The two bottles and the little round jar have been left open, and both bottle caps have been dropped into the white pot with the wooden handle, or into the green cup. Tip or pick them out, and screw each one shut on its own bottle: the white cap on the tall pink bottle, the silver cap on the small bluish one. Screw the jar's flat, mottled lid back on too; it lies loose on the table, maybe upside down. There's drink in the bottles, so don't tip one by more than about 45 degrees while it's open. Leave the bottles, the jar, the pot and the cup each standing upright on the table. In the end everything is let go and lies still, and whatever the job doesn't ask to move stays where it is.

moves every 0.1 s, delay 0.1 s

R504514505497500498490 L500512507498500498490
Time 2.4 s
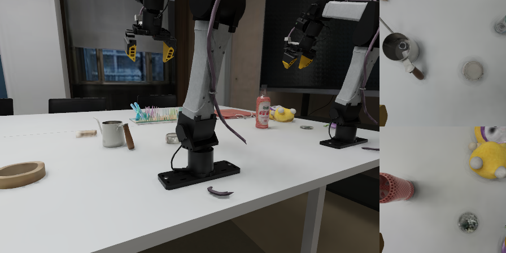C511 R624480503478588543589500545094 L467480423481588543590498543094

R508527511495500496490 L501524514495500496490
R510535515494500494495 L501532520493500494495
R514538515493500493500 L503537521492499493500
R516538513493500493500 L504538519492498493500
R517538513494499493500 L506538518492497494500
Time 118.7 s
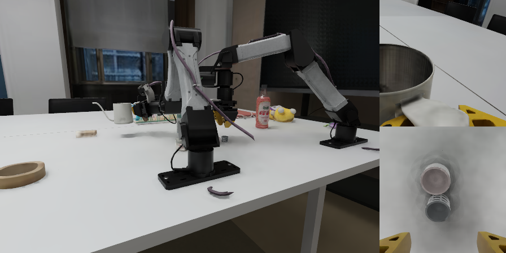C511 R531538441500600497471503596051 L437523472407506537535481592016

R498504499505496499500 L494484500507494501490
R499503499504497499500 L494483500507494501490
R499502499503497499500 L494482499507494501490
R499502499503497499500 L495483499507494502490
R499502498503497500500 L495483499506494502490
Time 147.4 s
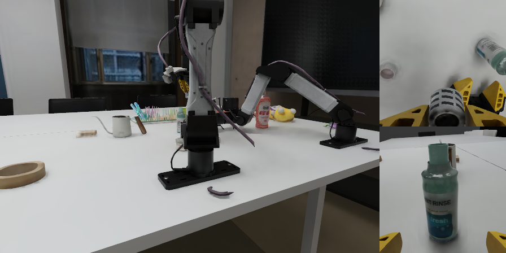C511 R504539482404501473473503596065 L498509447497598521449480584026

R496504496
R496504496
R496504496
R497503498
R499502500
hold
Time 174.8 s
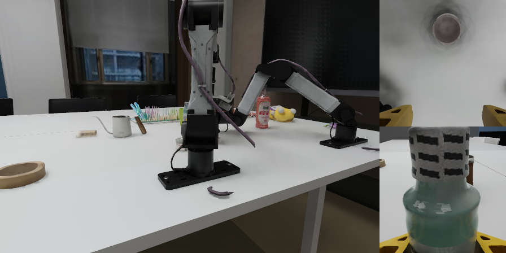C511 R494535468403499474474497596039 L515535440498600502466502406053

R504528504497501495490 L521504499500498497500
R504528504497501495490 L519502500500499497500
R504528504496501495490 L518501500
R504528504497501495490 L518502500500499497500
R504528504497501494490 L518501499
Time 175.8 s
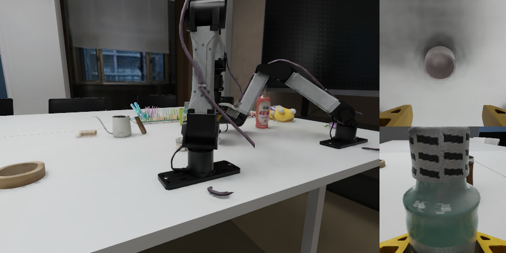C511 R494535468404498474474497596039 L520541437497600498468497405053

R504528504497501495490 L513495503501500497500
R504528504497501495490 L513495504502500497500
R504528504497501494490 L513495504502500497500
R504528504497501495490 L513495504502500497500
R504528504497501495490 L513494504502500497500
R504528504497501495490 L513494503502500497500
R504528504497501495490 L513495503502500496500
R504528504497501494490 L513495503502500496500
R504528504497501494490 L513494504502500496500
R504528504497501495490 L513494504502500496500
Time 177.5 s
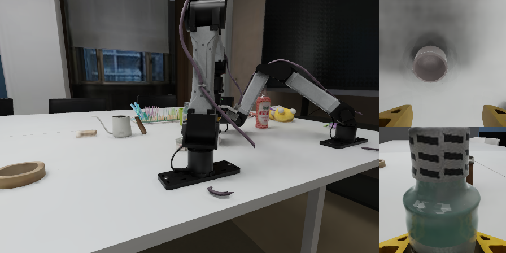C511 R494535468404498474474497596039 L519542435494600496468494405053

L507495505502501497500
R501505501499500499490 L519493507503501494500
R502508502499500498490 L531491509504501491500
R502508502 L530491509504501492500
R503512502498501497490 L528500508504501492500
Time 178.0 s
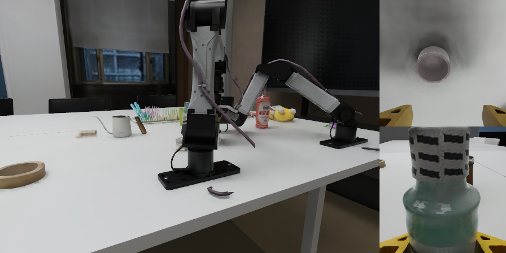C511 R494535468404498474474497596039 L521542436495600497467496406053

R503515503497501496490 L523507509504500493500
R504517503497501495490 L520512505502500493500
R504517503497501495490 L518508500499500494500
R504518503497501495490 L518505500499500494500
R504519503497501495490 L518504502501500495500
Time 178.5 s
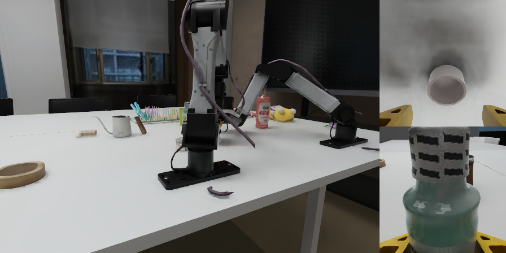C511 R494535468404499474474497596039 L523547437497600500467499406053

R505520503497501495490 L517505502501500495500
R505521503497501495490 L516505501500500495500
R505521503496500495490 L516503502500500495500
R505523503496501495490 L516500502501500495500
R505525503497501495490 L516497502501500495500
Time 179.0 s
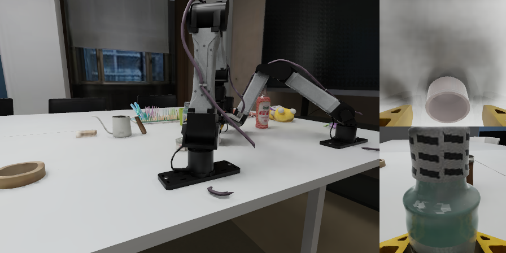C511 R494535468404499474474497596039 L523551437497600500467499406053

R505527504497501495490 L516496502501500495500
R505528503497501495490 L516495503501500495500
R505528503497501495490 L516495503501500495500
R505528503497501495490 L516495503501500495500
R505529503497501495490 L516495503501500495500
R505529503497501494490 L516495503501500495500
R504526503497501494490 L514495504501500495500
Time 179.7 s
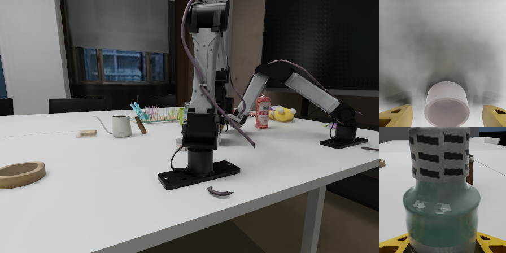C511 R494537468403499474474498597039 L525551437499600499467499406053

R504521503497500495490 L510495505501500496500
R504520502497500496490 L506495506
R504520503497501496490 L505495506
R503520502497501495490 L504495506
R503521502497500495490 L504495506
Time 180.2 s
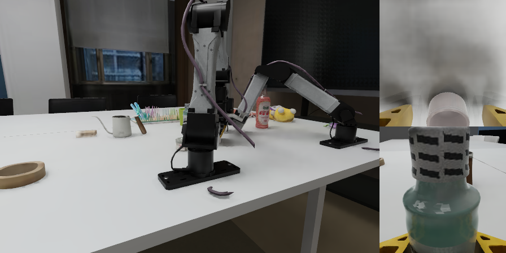C511 R495537468403499474474498597039 L526551436501600499467499405053

R503520501497500496490 L504495506
R503520501497500496490 L503495507
R503521502497501496490 L503495507
R503520502498501496490 L503495507
R503520501498500496490 L503495506
R503519501498500496490 L503495507
R503519501498500496490 L503496505
R503519502498500496490 L503496505
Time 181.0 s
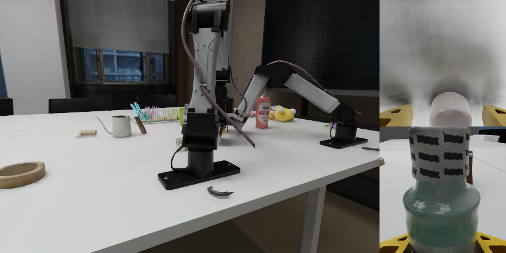C511 R495538468403499474474498597039 L526551437501600499468500405053

R503519502498501496490 L503496504
R503519502498501496490 L502496504
R503519502498500496490 L502496504
R503519501498500496490 L502496504
R503519501498500496490 L502496504
R503519502498501496490 L502496504
R503519502498501496490 L502497503
R503519502498500496490 L502498502
R503519501498500496490 L501499501
R503519501498500496490
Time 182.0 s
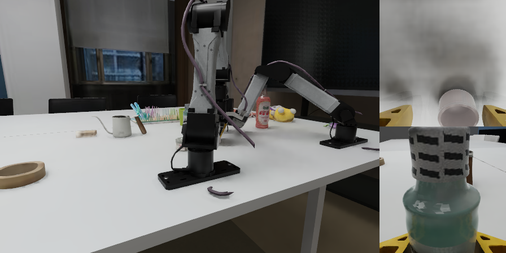C511 R495538468403499474474498597039 L527550438502600501467501405053

R503519502498500496490
R503519501498500496490
R503519501498500496490 L500500497499500502500
R503519502498501496490 L499500495499500503500
R503520502498501496490 L499502496
R503521502498500496490 L497504498
R503521501498500496490 L496504498
R503522501498500496490 L495504497
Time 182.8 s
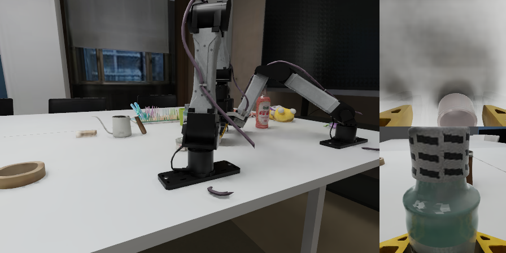C511 R495538468403500474474499597039 L528550437502600500467501406053

R503521502498500496490 L495504497
R503521502498501496490 L495504497
R503520502498501496490 L495504497
R503520502498500497490 L496504497
R503520501498500497490 L496504497
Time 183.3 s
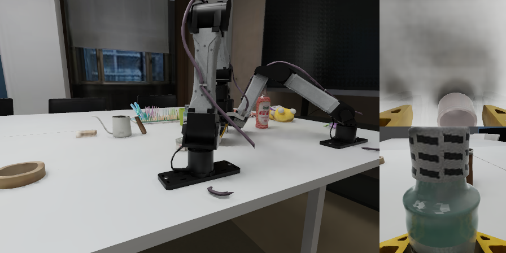C511 R495539468403500474474499597039 L527550438501600500467500406053

R503519501498500496490 L497504496
R503518502498500496490 L497503496
R503517502498500497490 L498503496
R503516502498500497490 L498503496
R503517502498500497490 L498503496
R502517501498500497490 L498503496
R502517501498500497490 L498503496
R503517501498500497490 L498503496
R503517501498500497490 L499502498
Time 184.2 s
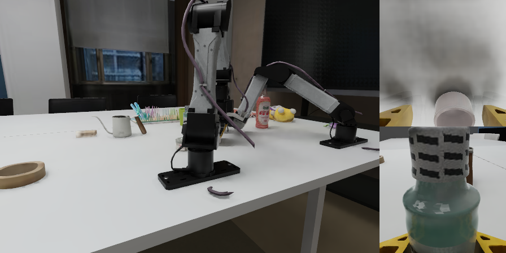C511 R495539468403500474474499597039 L527550437500600499467499405053

R502517501498500497490
R503517502498500497490
R503517501498500497490
R502517501498500497490 L500501500500500500490
R502517501498500496490 L500501500500500500490
R503517501498500496490 L500500500500500500481
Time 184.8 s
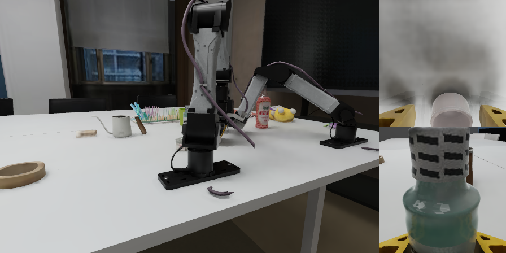C511 R495539468403500474474499597039 L527551437500600499467499405044

R503517502498500497490 L500500500500500500481
R503517501498500497490 L500500500500500500481
R502517501498500497490 L500501500500500500481
R502517501498500496490 L500500500500500500482
R502517501498500497490 L500501499500500500490
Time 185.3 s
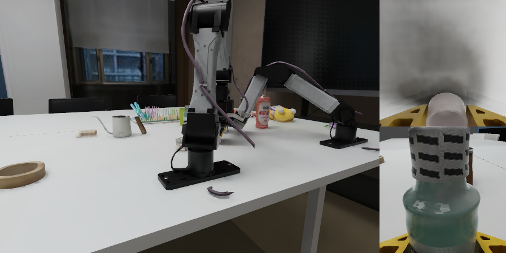C511 R495539468403500474474499597039 L527551437500600499467499405028

R502517501498500497490 L500500500500500500490
R502518501498500496490 L500494499500500500490
R503520502498500497490 L500488500
R502521501498500497490 L502476502501498499490
R502522501498500496490 L505465506504497497490
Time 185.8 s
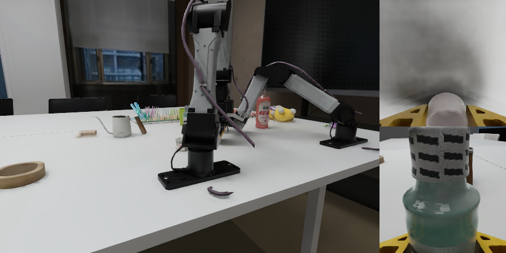C511 R495540468403500474474499597039 L526550435498600495468495405028

R502521502498500497490 L513461517511491492490
R502519502498500497490 L519462521516487488490
R502520502498500497490 L523466520516483484490
R502519502499500497490 L525467519515482482490
R502519502 L524468513513481480490
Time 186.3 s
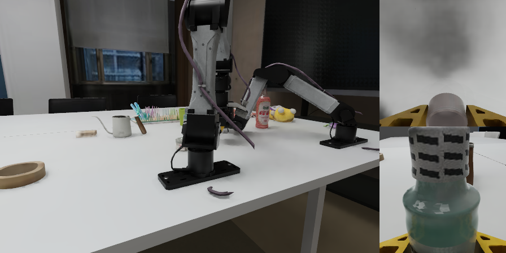C511 R495542468403501474474499597039 L530540440507599510480511403028

R502520502 L524469509511481479490
R502520502498500497490 L524469506509482478490
R502520501498500497490 L524468506508483477490
R503520501498500497490 L524466504507484476490
R503520501498500497490 L524463503507485475490
